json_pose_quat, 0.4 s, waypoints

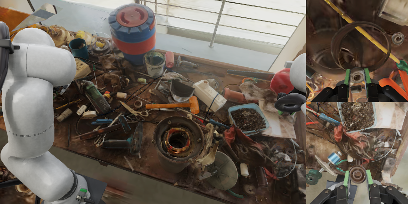R 435 -405 366, 1 1 -100, 27 -96 -1, 34. L 415 684 64, 0 18 -98, -100 0 0, 29. Camera -84 -62 975, 55 17 -81, 29 -96 0
{"right": {"position": [0.435, -0.405, 0.366], "rotation": [0.005, -0.990, -0.137, -0.007], "gripper": 0.034}, "left": {"position": [0.415, 0.684, 0.064], "rotation": [0.063, -0.704, 0.705, 0.065], "gripper": 0.029}}

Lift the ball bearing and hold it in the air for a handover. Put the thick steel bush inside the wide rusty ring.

{"right": {"position": [0.433, -0.408, 0.367], "rotation": [-0.003, -0.991, -0.132, -0.002], "gripper": 0.000}, "left": {"position": [0.414, 0.683, 0.064], "rotation": [0.060, -0.704, 0.705, 0.064], "gripper": 0.000}}
